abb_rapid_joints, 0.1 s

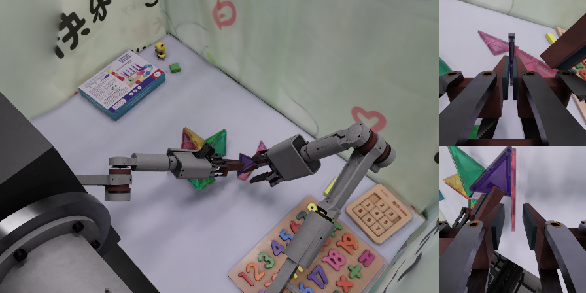R joints 131 -85 -96 -76 48 122 25, 423 -135 87, -23 52 -82, -5 -85 -53, 23. L joints -71 -104 154 -103 53 53 -58, 428 -82 63, 75 -41 -52, -24 -90 37, 4. Camera 55 -378 892, 39 37 -84, 68 -73 -1
T_ROB_R: MoveAbsJ [130.8,-85.2,-95.8,-76.3,48.3,122.0,24.6], vmax, fine, tool0;
T_ROB_R: g_MoveTo 22.8;
T_ROB_L: MoveAbsJ [-70.7,-104.1,154.1,-103.3,52.8,53.4,-57.9], vmax, fine, tool0;
T_ROB_L: g_MoveTo 4.0;

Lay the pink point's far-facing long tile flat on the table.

T_ROB_R: MoveAbsJ [130.0,-85.5,-96.4,-75.8,47.9,120.9,24.2], vmax, fine, tool0;
T_ROB_R: g_MoveTo 21.6;
T_ROB_L: g_MoveTo 0.0;
